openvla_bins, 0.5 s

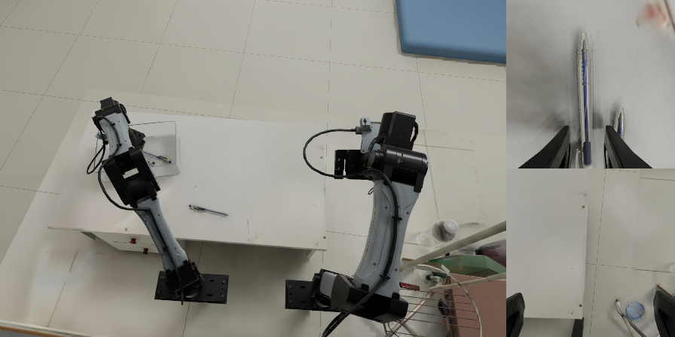R 260 -8 776, 1 -2 100, 100 3 -1, 98. L -415 -49 1108, -5 41 91, 38 -83 39, 27. Camera 1258, 1 -46 -89

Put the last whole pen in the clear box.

128 128 128 128 128 128 255 151 116 65 132 124 125 107
